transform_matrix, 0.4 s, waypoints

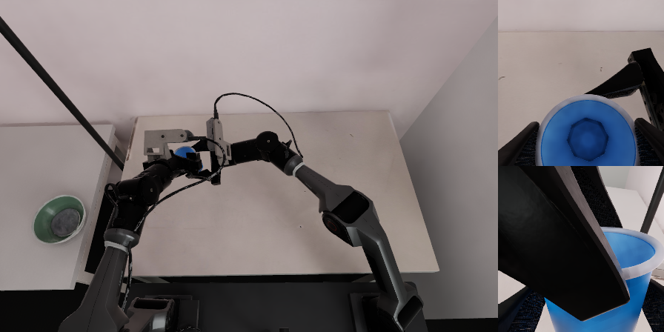R 361 217 213, -6 97 -23, 99 9 14, 71. L 357 227 249, 71 -21 -68, -11 -98 18, 71. Camera -24 49 894, 48 1 -88, -1 -100 -2
right matrix: -0.158 0.986 -0.057 0.361 0.215 0.091 0.972 0.217 0.964 0.141 -0.226 0.213; gripper: 0.071
left matrix: 0.699 -0.111 0.706 0.357 0.054 -0.977 -0.207 0.227 0.713 0.182 -0.677 0.249; gripper: 0.071

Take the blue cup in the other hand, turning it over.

right matrix: -0.173 0.983 -0.059 0.361 0.201 0.094 0.975 0.217 0.964 0.157 -0.214 0.217; gripper: 0.063
left matrix: 0.697 -0.110 0.709 0.357 0.054 -0.977 -0.205 0.227 0.715 0.181 -0.675 0.249; gripper: 0.070
